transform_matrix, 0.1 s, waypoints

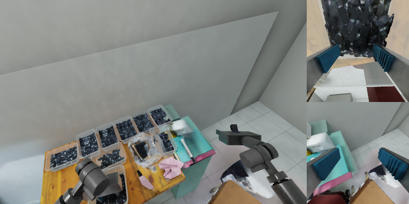R 517 -380 121, 74 0 -67, -4 -100 -4, 74. L 260 214 49, 1 -1 -100, 22 -98 1, 65. Base. Camera 60 -3 786, 74 0 -68, -3 -100 -4
right matrix: 0.673 -0.040 0.739 0.517 -0.055 -0.998 -0.005 -0.380 0.738 -0.037 -0.674 0.121; gripper: 0.074
left matrix: 0.976 0.218 0.006 0.260 0.218 -0.976 -0.006 0.214 0.004 0.007 -1.000 0.049; gripper: 0.065
base: 0.000 0.000 0.000

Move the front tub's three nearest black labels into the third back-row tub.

right matrix: 0.673 -0.041 0.738 0.517 -0.055 -0.998 -0.005 -0.380 0.737 -0.037 -0.674 0.121
left matrix: 0.972 0.234 0.003 0.261 0.234 -0.972 -0.002 0.215 0.002 0.003 -1.000 0.044; gripper: 0.064
base: -0.001 0.000 0.001
